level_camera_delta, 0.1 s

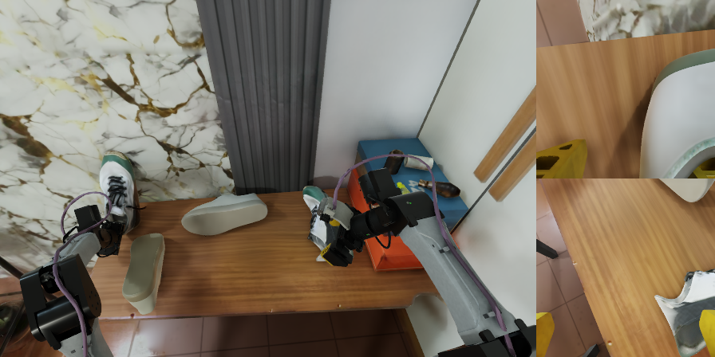R 148 606 373, -57 79 21, 38 3 93, 94. L -538 821 513, -20 81 55, 14 -54 83, 50. Camera 872, -1 72 69, 100 2 0

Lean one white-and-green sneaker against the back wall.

R500500500500500500499 L500484504503501501501
